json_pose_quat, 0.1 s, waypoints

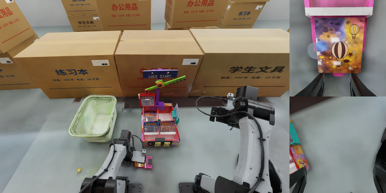R 250 -309 296, 42 -17 -89, -37 -93 0, 97. L 147 158 20, -1 -19 -98, -100 6 0, 37. Camera -71 69 822, 68 1 -73, -1 -100 -2
{"right": {"position": [0.250, -0.309, 0.296], "rotation": [0.045, 0.954, -0.183, 0.231], "gripper": 0.097}, "left": {"position": [0.147, 0.158, 0.020], "rotation": [0.067, 0.682, -0.726, 0.066], "gripper": 0.037}}

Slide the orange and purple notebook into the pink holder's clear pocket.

{"right": {"position": [0.251, -0.309, 0.296], "rotation": [0.043, 0.954, -0.182, 0.233], "gripper": 0.098}, "left": {"position": [0.144, 0.148, 0.019], "rotation": [0.065, 0.685, -0.723, 0.063], "gripper": 0.036}}
